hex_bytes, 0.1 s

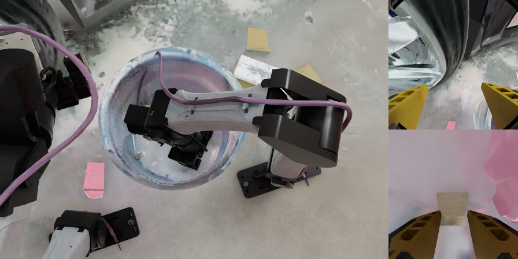R 17 769 154, 26 96 -9, 38 -1 92, 45. L -250 501 241, -24 57 79, 95 -1 30, 94. Camera 796, 1 96 26, 100 -1 0

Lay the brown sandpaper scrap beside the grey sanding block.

7C07FD6F07FB80C802BA2800800800800800800000
